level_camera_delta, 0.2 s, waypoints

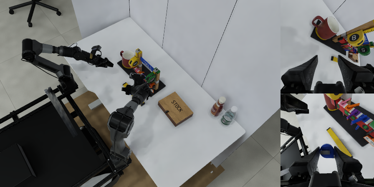R -50 1169 741, -36 78 51, 93 36 10, 41. L -192 1183 934, 75 66 12, 63 -64 -44, 59. Camera 1291, 0 85 52, 100 0 0

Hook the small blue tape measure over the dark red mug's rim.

R475474525506508512459 L507490503515507493503
